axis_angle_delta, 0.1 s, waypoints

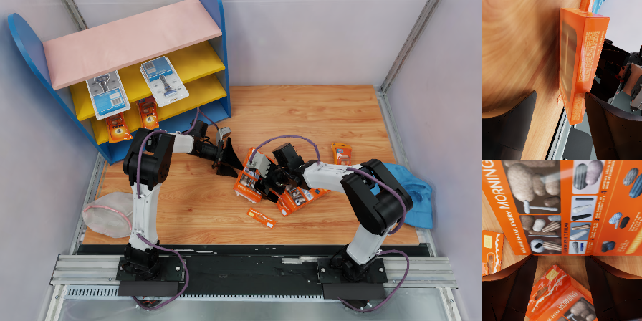R 273 -57 19, 19 60 -77, 94 -33 -2, 70. L 338 46 40, -12 -93 -34, -9 -33 94, 69. Camera -159 2 961, 50 3 -86, 1 -100 -3

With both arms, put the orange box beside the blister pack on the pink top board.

right position: -0.1 -0.2 0.0; rotation: -0.68 0.71 -0.19 0.3; gripper: 7.0
left position: -1.2 -1.3 1.0; rotation: -0.85 0.43 -0.30 4.7; gripper: 7.0
